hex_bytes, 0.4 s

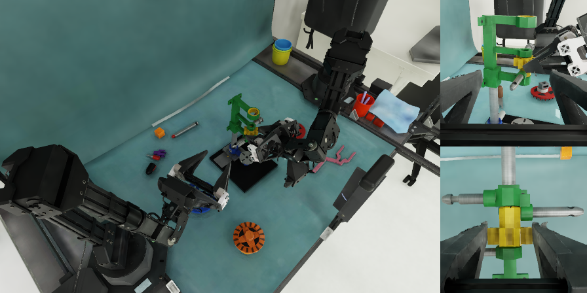R 95 638 525, -58 49 65, -75 -1 -66, 37. L -12 606 409, 52 -17 84, 85 0 -53, 62. Camera 824, 0 80 60, 100 0 0

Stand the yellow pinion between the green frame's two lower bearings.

7F47F881B800800800A178008008008008008000E5
